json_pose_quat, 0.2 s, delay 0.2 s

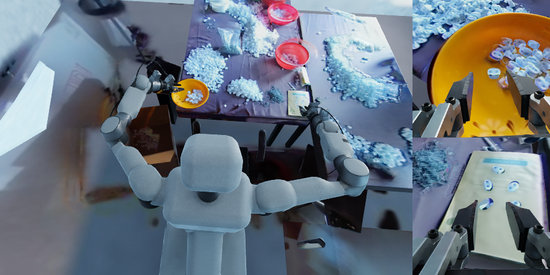R 665 -562 61, 84 9 -54, 11 -99 1, 33. L 751 217 75, 48 -63 -62, -80 -60 -1, 35. Camera -180 2 1174, 46 2 -89, 7 -100 1
{"right": {"position": [0.665, -0.562, 0.061], "rotation": [0.024, -0.877, -0.051, -0.478], "gripper": 0.033}, "left": {"position": [0.751, 0.217, 0.075], "rotation": [0.193, 0.804, -0.402, 0.393], "gripper": 0.035}}

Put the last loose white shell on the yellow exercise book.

{"right": {"position": [0.644, -0.559, 0.085], "rotation": [0.029, -0.874, -0.051, -0.481], "gripper": 0.034}, "left": {"rotation": [0.193, 0.804, -0.403, 0.393]}}
